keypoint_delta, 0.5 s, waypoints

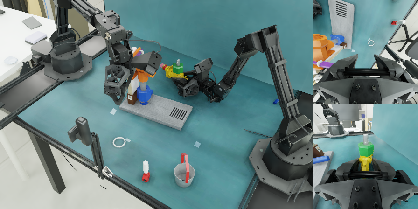R 91 766 983, -70 11 71, 72 1 70, 40. L -108 603 687, 0 100 -1, -20 -1 -98, 59. Camera 796, 0 69 73, 100 0 0

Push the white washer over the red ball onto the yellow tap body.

R500500500529500528472500472 L480648465509501505487500499
